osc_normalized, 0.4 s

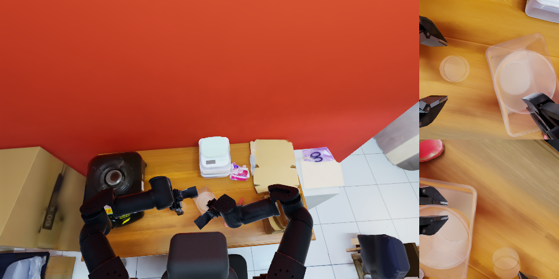R 329 -47 59, 15 16 -98, 75 62 22, 17. L 350 125 84, 3 -12 -99, -97 -25 0, 76. Camera 77 -41 1329, 47 0 -88, -3 -100 -1

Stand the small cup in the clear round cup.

[-0.008, -0.010, 0.052, -0.004, -0.003, 0.000, 0.69, 0.007, 0.001, -0.074, 0.000, 0.000, 0.000, -0.41]
